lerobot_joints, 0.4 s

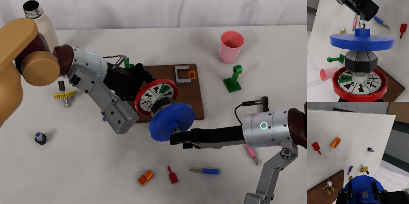R joints 51 49 -53 -104 -34 -45 38, 429 -28 181, 22 76 -61, -11 64 76, 38. L joints -81 33 83 -60 -4 -41 -52, 561 25 171, 14 -69 -71, -37 62 -69, 20. Camera 172 42 774, 51 -3 -86, -6 -100 0
{"right_j1.pos": 50.8, "right_j2.pos": 48.6, "right_j3.pos": -53.1, "right_j4.pos": -103.7, "right_j5.pos": -34.4, "right_j6.pos": -45.1, "right_j7.pos": 37.8, "right_grip.pos": 53, "left_j1.pos": -80.6, "left_j2.pos": 33.4, "left_j3.pos": 83.2, "left_j4.pos": -60.1, "left_j5.pos": -4.5, "left_j6.pos": -40.7, "left_j7.pos": -52.3, "left_grip.pos": 28}

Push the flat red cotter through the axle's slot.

{"right_j1.pos": 58.1, "right_j2.pos": 46.4, "right_j3.pos": -59.3, "right_j4.pos": -106.5, "right_j5.pos": -28.4, "right_j6.pos": -44.5, "right_j7.pos": 56.2, "right_grip.pos": 54, "left_j1.pos": -76.4, "left_j2.pos": 39.0, "left_j3.pos": 81.8, "left_j4.pos": -60.0, "left_j5.pos": -16.0, "left_j6.pos": -36.0, "left_j7.pos": -54.2, "left_grip.pos": 0}
